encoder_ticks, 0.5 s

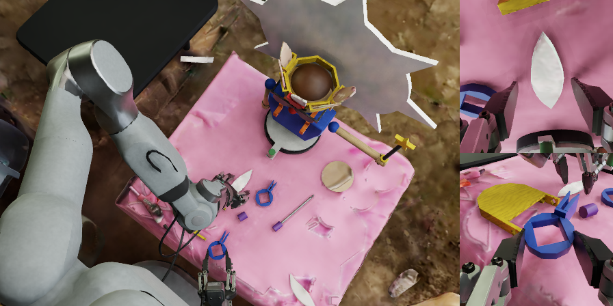R joints -48 55 -81 94 19 20 56, 191 68 42, 71 61 -36, 67 -74 7, 46. L joints -8 -55 105 -107 66 20 51, 369 137 11, 50 -6 -86, 11 99 -1, 50. Camera 158 -1 1275, 20 16 -97, 64 -77 0
1507,2669,1131,3120,2261,2276,2683,46,1957,1428,3243,827,2803,2276,2630,50

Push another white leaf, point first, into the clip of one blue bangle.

1507,2669,1131,3120,2261,2276,2683,0,1956,1427,3243,827,2801,2273,2632,9
